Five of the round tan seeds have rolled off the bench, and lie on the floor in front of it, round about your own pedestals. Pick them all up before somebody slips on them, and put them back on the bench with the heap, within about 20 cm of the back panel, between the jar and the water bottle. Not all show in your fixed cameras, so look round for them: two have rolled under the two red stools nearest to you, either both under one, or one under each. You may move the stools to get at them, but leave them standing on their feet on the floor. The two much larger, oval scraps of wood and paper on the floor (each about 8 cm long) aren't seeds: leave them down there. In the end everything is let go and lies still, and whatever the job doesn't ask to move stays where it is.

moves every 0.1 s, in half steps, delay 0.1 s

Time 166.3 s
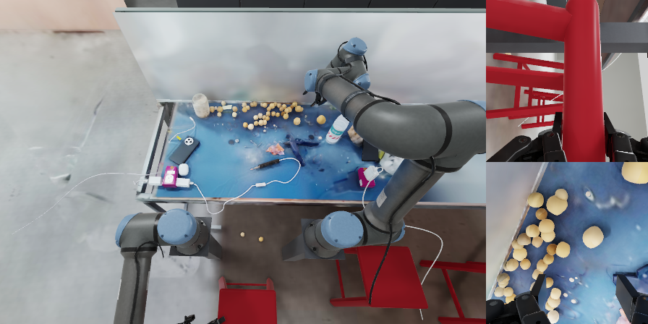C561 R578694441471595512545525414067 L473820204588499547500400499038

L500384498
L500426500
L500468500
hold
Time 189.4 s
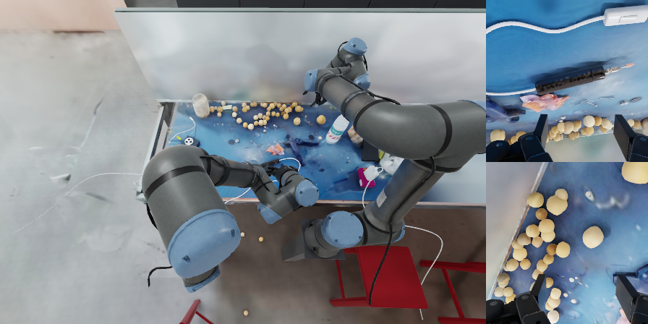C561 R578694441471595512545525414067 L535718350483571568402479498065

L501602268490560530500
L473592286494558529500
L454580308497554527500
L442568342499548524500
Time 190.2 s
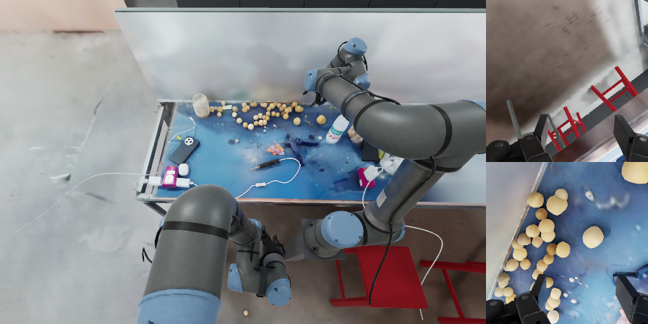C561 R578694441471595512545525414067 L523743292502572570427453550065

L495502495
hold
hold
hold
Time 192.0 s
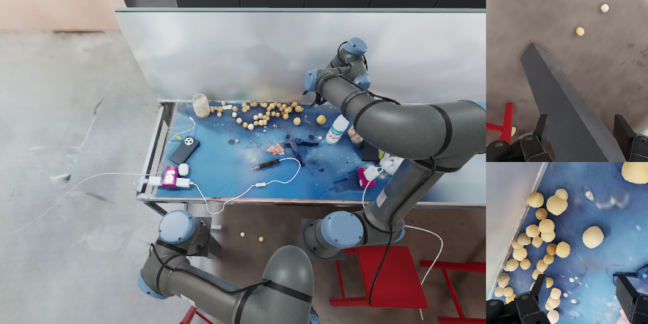C561 R578694441471595512545525414067 L558816239500590544445464575065

L477744364477512513500
L452744373478512515500
L431740386480512515500
L413732400480512515500
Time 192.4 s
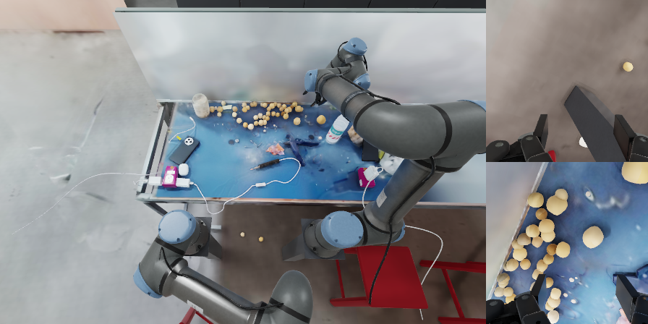C561 R578694441471595512545525414067 L552855218496595532453470583065

L395722416482512516500
L386704430482510514500
L380684444484510514500
L380664459485508512500
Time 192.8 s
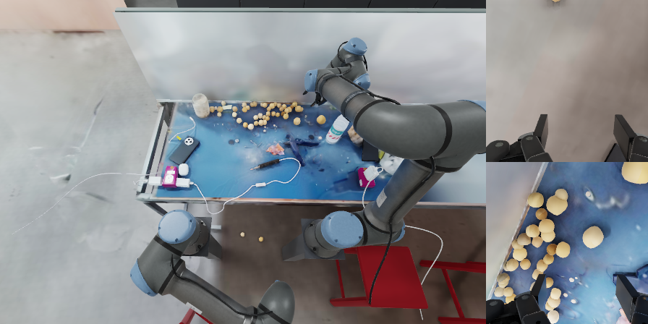C561 R578694441471595512545525414067 L533892205489597522461476589065

L388640472487508512500
L399616482491506509500
L414592491493504509500
L433566494495504507500
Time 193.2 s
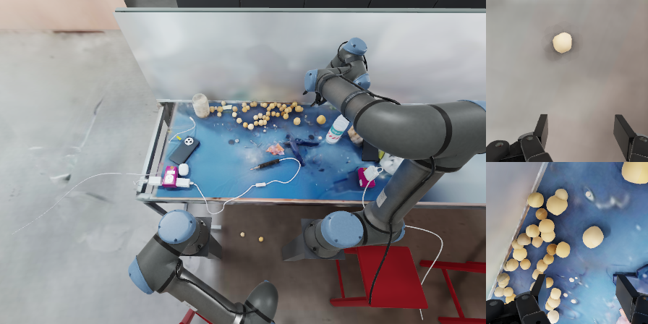C561 R578694441471595512545525414067 L514915201484597516466479592065

L455540498497502504500
L480516501
L494506501
hold
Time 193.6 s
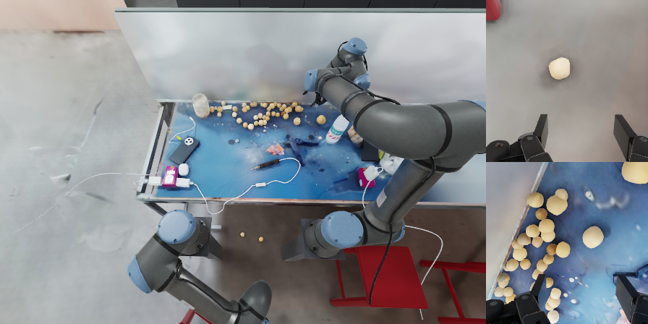C561 R578694441471595512545525414067 L509920200482597515467480592065

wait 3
L489528489494502497500
L460582469479506491500
L430624454466510486500
L425610463468510488500
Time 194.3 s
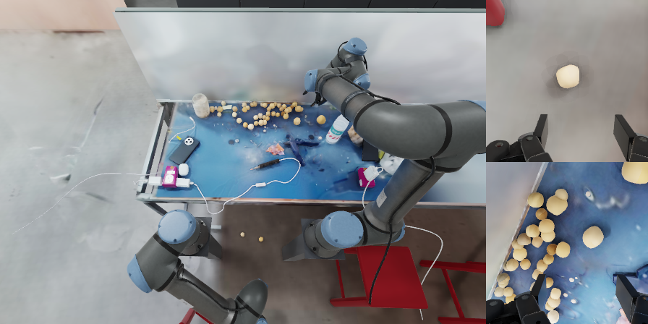C561 R578694441471595512545525414067 L503932196487599504469492595065

L454558484483506494500
L487514496494502499500
hold
hold
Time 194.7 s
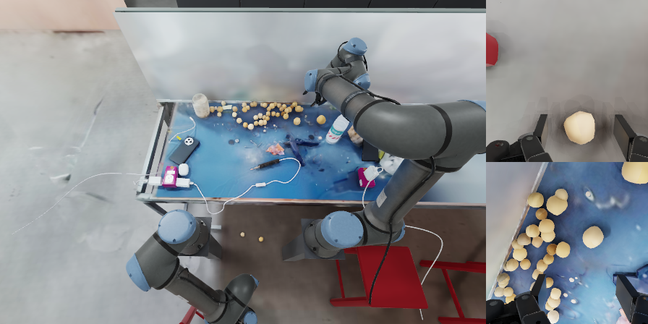C561 R578694441471595512545525414067 L497939194489599497472500596065

L504498498
hold
hold
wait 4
L500500500500500500460
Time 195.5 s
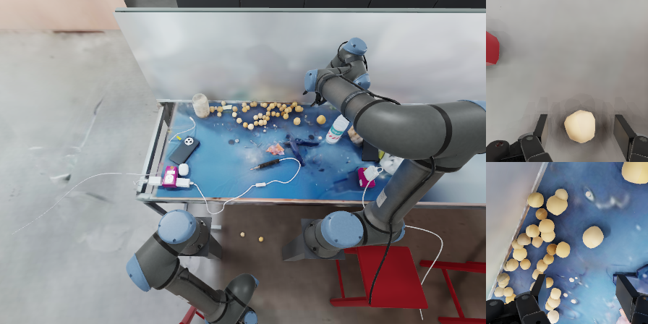C561 R578694441471595512545525414067 L498939194489599497472500596065

L500500500500500500460
L500500498500500500460
L500500498500500500460
L500500498500500500468
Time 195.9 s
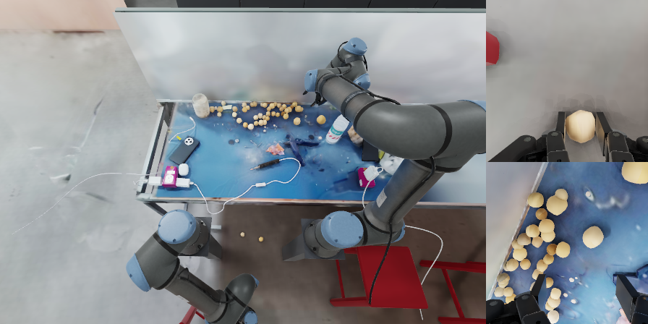C561 R578694441471595512545525414067 L498939194490599497472500596025

L500500498500500500475
L500500498500500500475
L500500498500500500475
L524470501506498503490
L551440504511498507490
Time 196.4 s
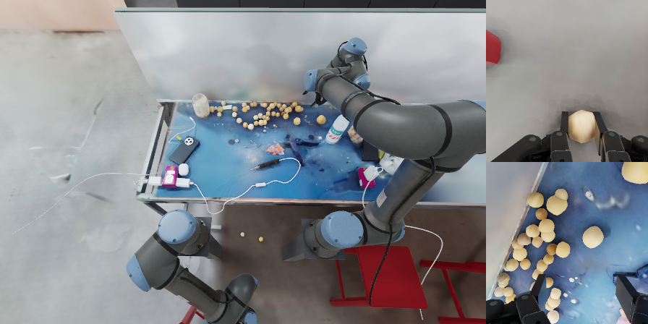C561 R578694441471595512545525414067 L498938193489599497472499596025

L568412512515496508490
L566408514513498508490
L557400521513498510490
L553396524513498510490
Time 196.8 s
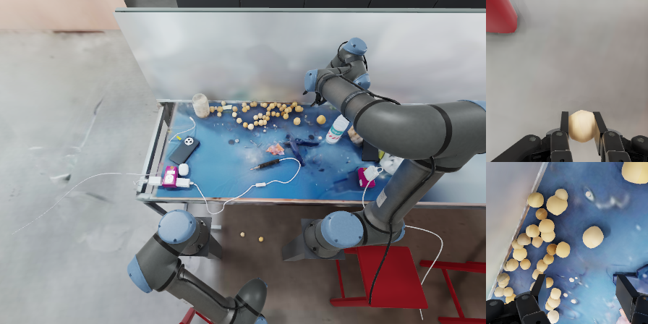C561 R578694441471595512545525414067 L510921195483598506470489595025

L546392530513496510490
L542390533513496510490
L537388538511498511490
L533384540511498511490
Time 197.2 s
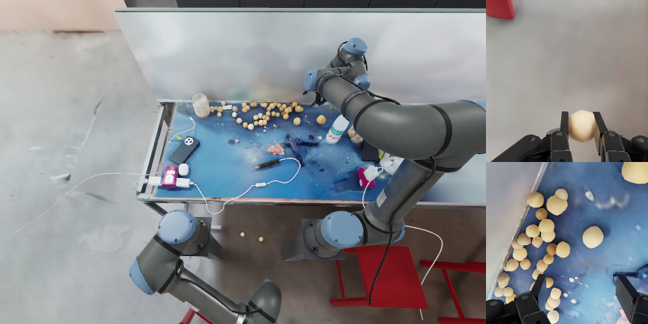C561 R578694441471595512545525414067 L517902201476596514470479593025

L528384545511498511490
L524380545509498511490
L518382548509498509490
L516380550507498509490
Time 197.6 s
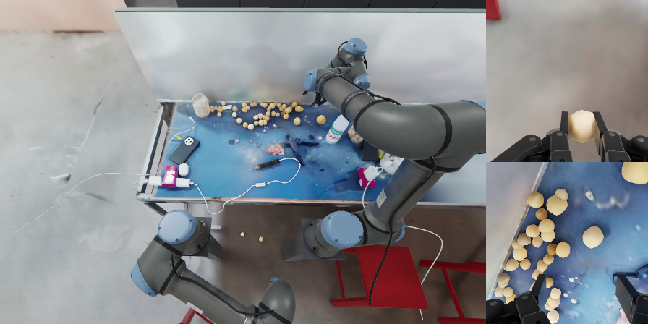C561 R578694441471595512545525414067 L521880209470593519470472591025

L513380553509498509490
L511380553507498509490
L505380554507498509490
L503382556505498509490
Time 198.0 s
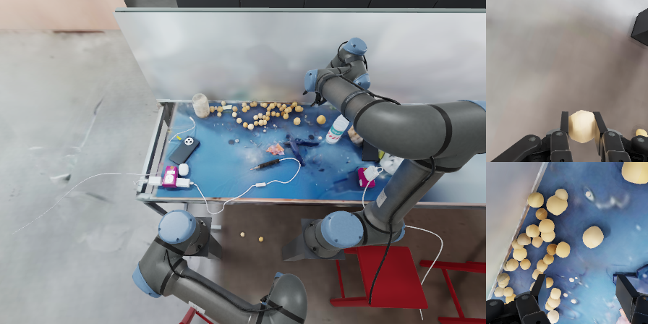C561 R578694441471595512545525414067 L523859219464590523471465589025

L499380557505498509490
L499382559503498510490
L495382559503498510490
L496382561503498508490
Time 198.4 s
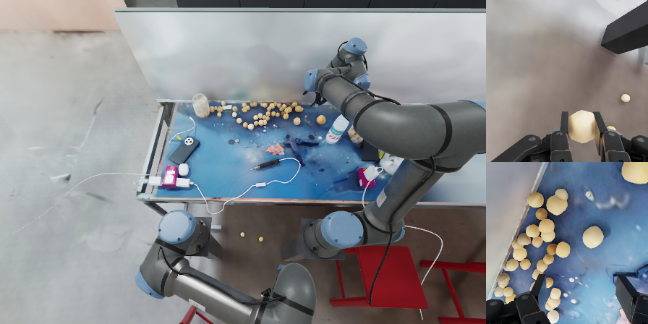C561 R578694441471595512545525414067 L523837229458587525472461588025

L490384562503496508490
L490384562501496508490
L488386562499496508490
L486386562499498506490
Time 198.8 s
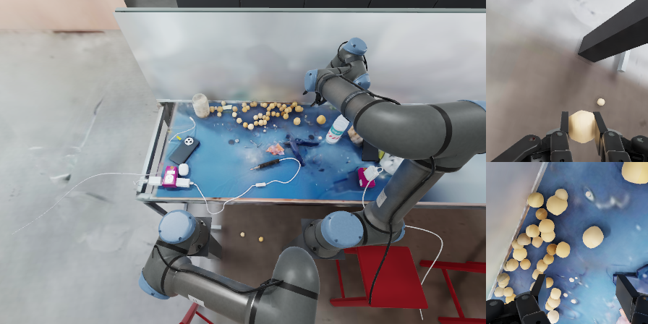C561 R578694441471595512545525414067 L520814241453585525472459587025

L484386565499496504490
L482388565499496504490
L482390567497494504490
L480392567497496504490
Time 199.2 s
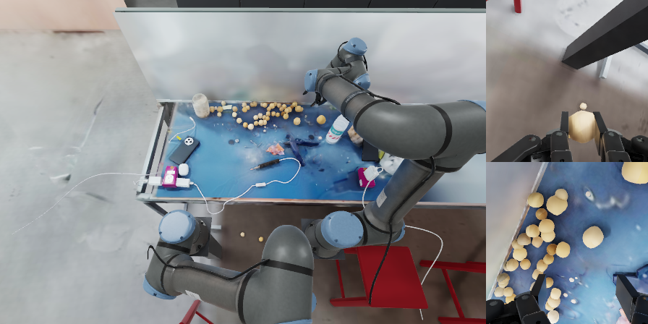C561 R578694441471595512545525414067 L517796251450584523471459587025

L480392567496494502490
L480394567494494503490
L480398569494494501490
L480400569492494499490
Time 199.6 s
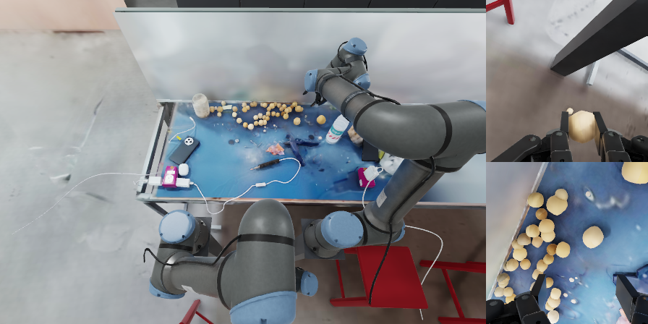C561 R578694441471595512545525414067 L514777263448583518469462587025

L480404569493494495490
L482406569491492495490
L485410570491492493490
L489410570491492493490
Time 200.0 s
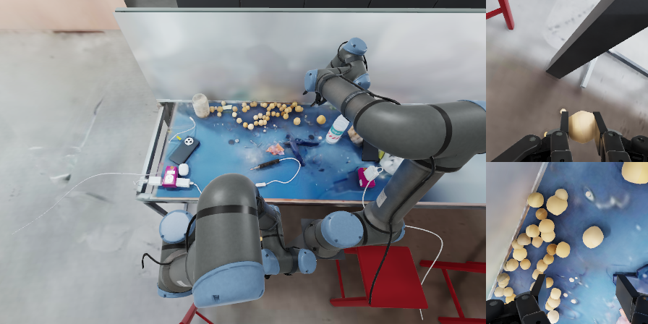C561 R578694441471595512545525414067 L510758277451586511463468587025

L491414572493492489490
L493414573493492489490
L491418576494490485490
L494416577494490485490
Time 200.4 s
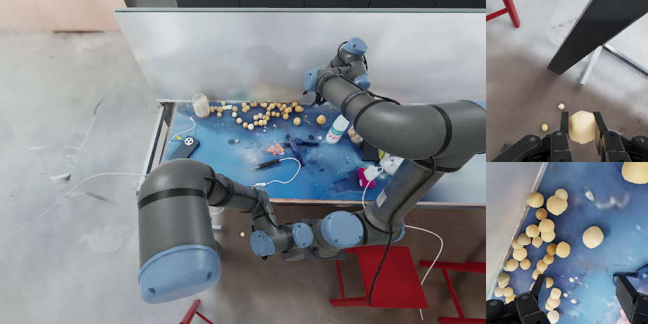C561 R578694441471595512545525414067 L509742290457590504456475586025

L494416579498490482490
L496416581498492482490
L494416581499492480490
L492414584501492480490
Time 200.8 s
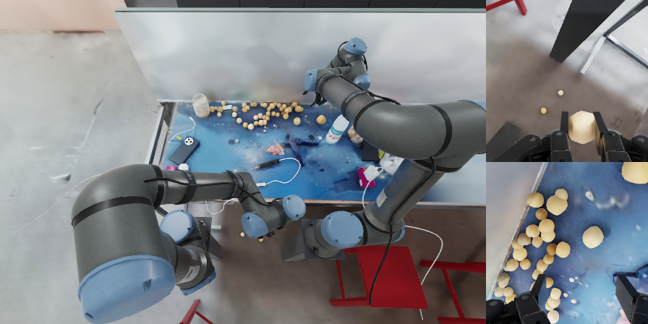C561 R578694441471595512545525414067 L508729303467594501450481584025

L488410584505492479490
L487408586507492479490
L480406585509494479490
L478404583510494481490
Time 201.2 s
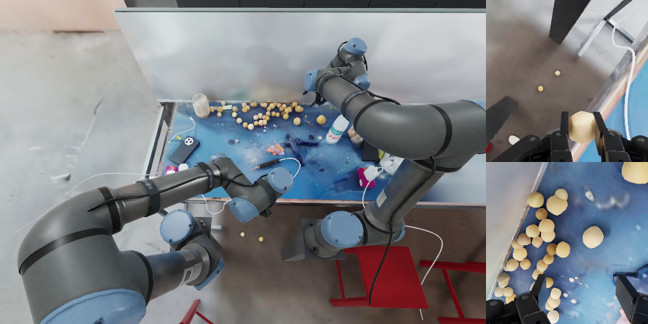C561 R578694441471595512545525414067 L506712318479598504443485581025

L484438552507496489490
L493472523
hold
hold
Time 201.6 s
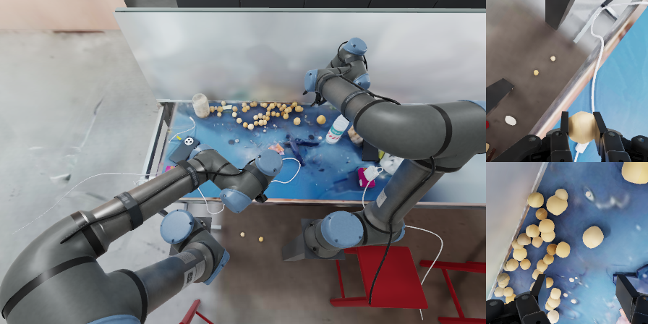C561 R578694441471595512545525414067 L504704325484599506441485580025

hold
L505496509
L517490536498498500490
L534480576496496500490
L547476621494494501490
L557476662494492499490
L555488701492490499490
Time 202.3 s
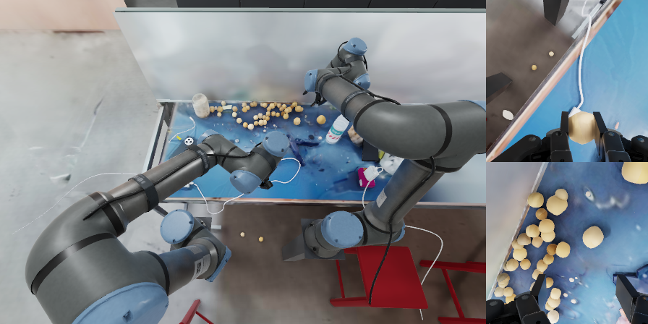C561 R578694441471595512545525414067 L512700343484599503439487578025

L545504732490488499490
L530528754490488499490
L507550765490488499490
L485574766490488497490
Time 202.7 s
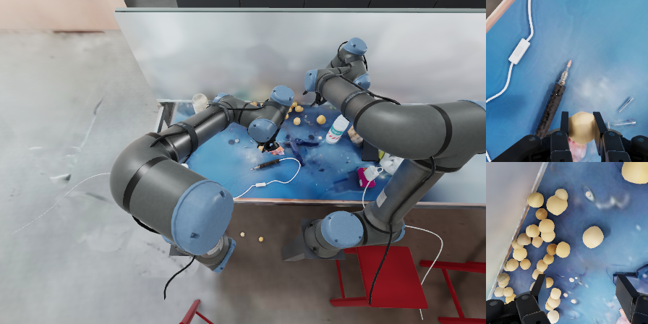C561 R578694441471595512545525414067 L518703388484599496433492574025

L461592755490488497490
L445606733492490497490
L434608700494492497490
L434600664494492497490
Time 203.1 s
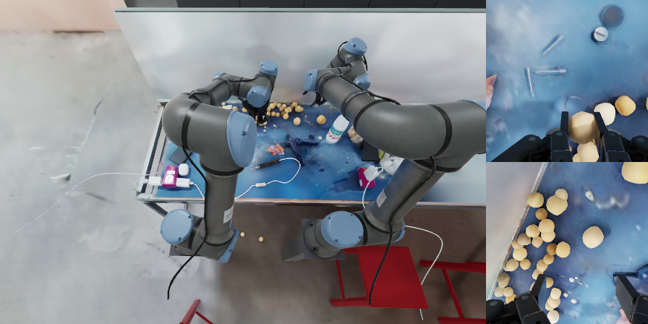C561 R578694441471595512545525414067 L510721431487599490428497570025

L442582618494494497490
L461554571
L481526529
L495508507
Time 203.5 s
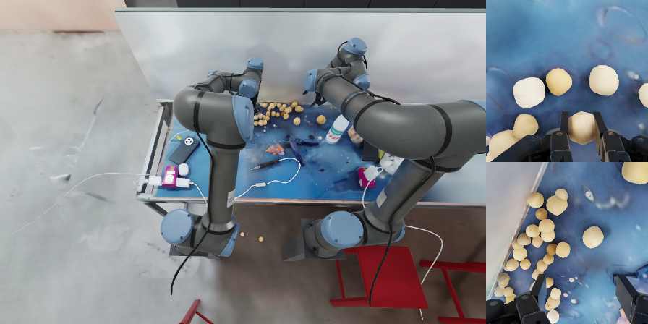C561 R578694441471595512545525414067 L502731447488598487426500568025

hold
hold
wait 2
L498502500500498500540
L498500500500498500540
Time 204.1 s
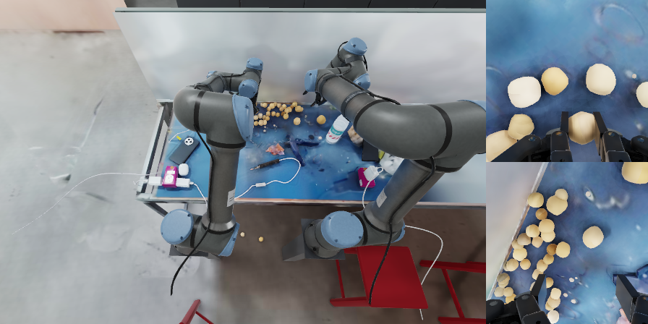C561 R578694441471595512545525414067 L502732447488598487426500568025

L500500500500498500540
L500500500500500500530
L498464480508504503518
L495428460517508506505
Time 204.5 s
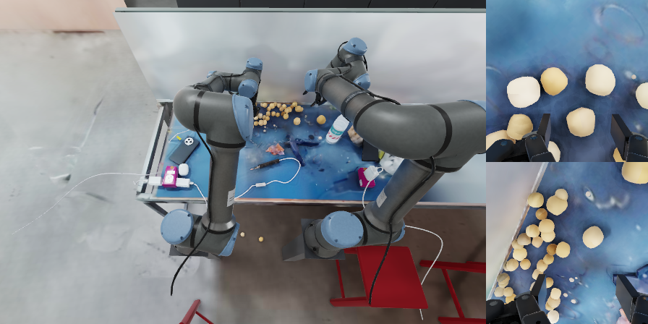C561 R578694441471595512545525414067 L502731446488599487426500567065

L493398440523510507500
L491400441525510507500
L488406435525510507500
L487412431525510507500
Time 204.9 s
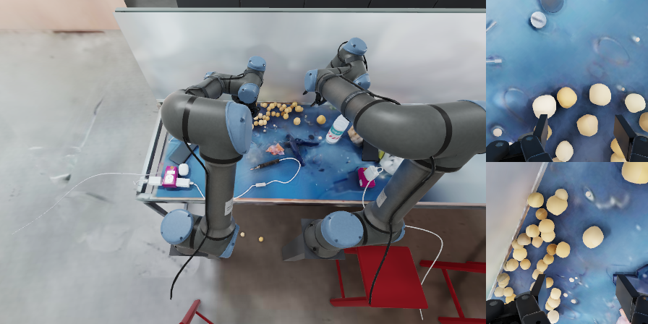C561 R578694441471595512545525414067 L500714436483599503431486571065

L492444455515506504500
L498474480506502501500
L500496502
hold
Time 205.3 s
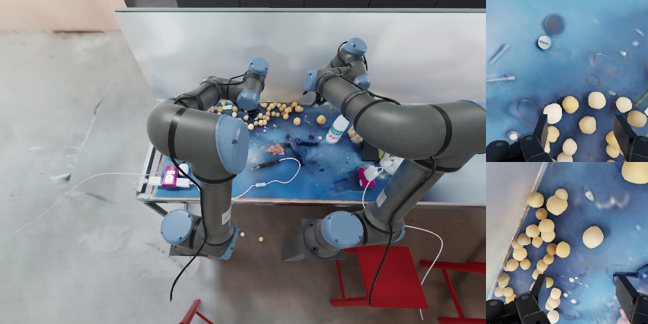C561 R578694441471595512545525414067 L499707430482598510433480572065

hold
L511500491500502500500
L539506457500510502500
L577516406497522504500
L608524351495534507500
L623532305495546509500
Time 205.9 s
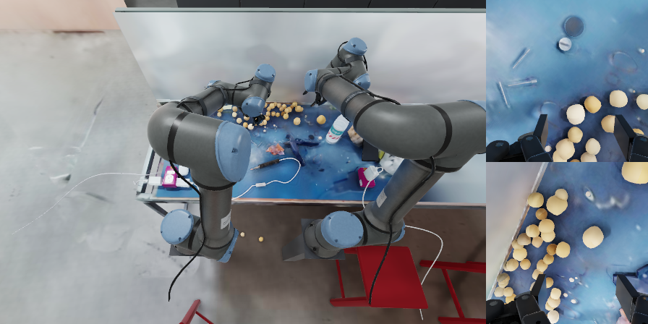C561 R578694441471595512545525414067 L510710416481598510442481579065

L618538268495552511500
L600542238496558513500
L570544225496560515500
L538546223496562515500
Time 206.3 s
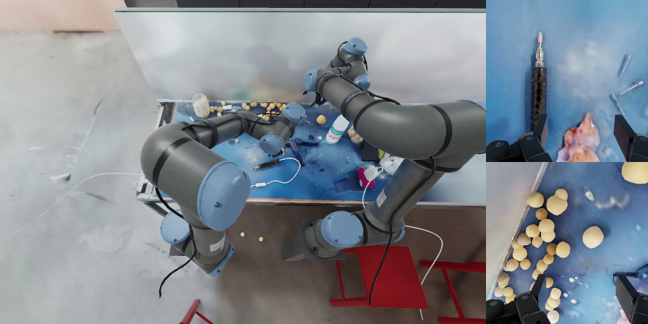C561 R578694441471595512545525414067 L529717371477596514474480594065

L503546238498560514500
L474544261498558514500
L454540296500552512500
L448534339501544510500
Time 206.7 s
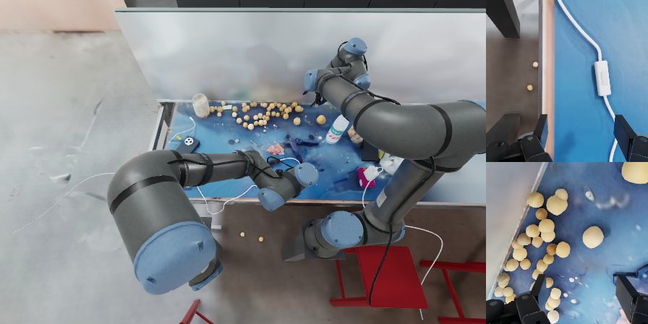C561 R578694441471595512545525414067 L526726326475595521511481598065

L451526383501534508500
L465516428501522506500
L484506470500510502500
L495500493
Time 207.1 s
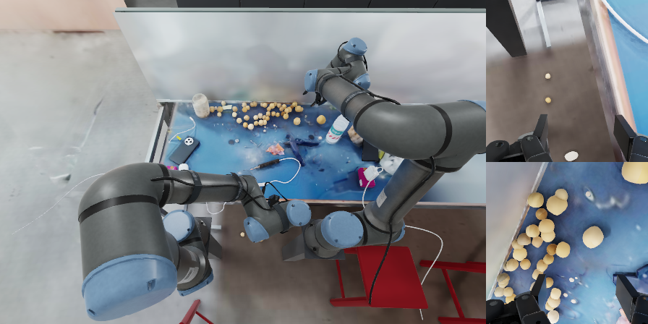C561 R578694441471595512545525414067 L519729311475594525527482594065

hold
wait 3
L501504496500502502500
L510518481499508504500
L521540459495518511500
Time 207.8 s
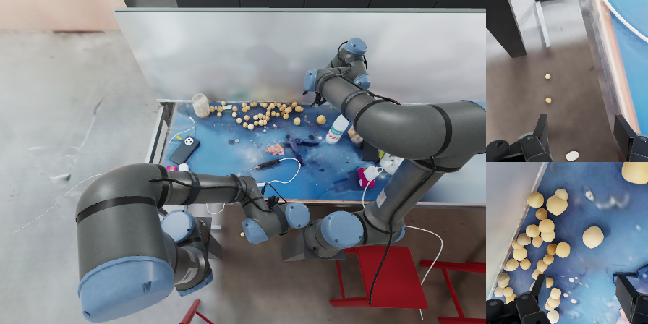C561 R578694441471595512545525414067 L520730310475593526529482594065

L530564436494528515500
L531586413493536521500
L523606392493542523500
L513624377493548527500
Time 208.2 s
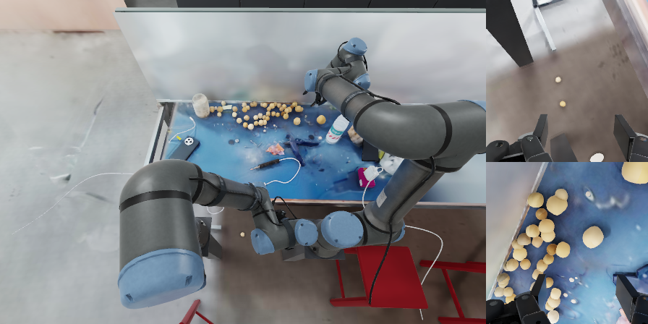C561 R578694441471595512545525414067 L525744295470591528549490587065

L493640366494552531500
L472654358496554533500
L444662362498556534500
L421666371500556534500
